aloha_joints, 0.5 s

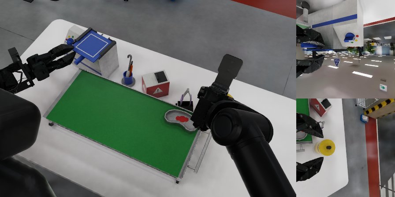R joints -56 -69 57 -114 -114 30 -57, 552 -301 230, 69 -6 -72, -9 -100 -1, 59. L joints -16 51 -37 -75 135 17 -28, 579 264 143, 86 -51 1, -1 1 100, 27. Camera -14 -316 1007, 50 23 -83, 42 -91 0
[-0.278, 0.887, -0.649, -1.309, 2.362, 0.298, -0.495, 0.28, -0.974, -1.202, 1.002, -1.996, -1.989, 0.531, -1.000, 0.62]

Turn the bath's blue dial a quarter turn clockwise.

[-0.071, 1.127, -0.523, -1.728, 2.588, 0.005, -0.120, 0.30, -0.974, -1.202, 1.002, -1.996, -1.989, 0.531, -1.000, 0.63]
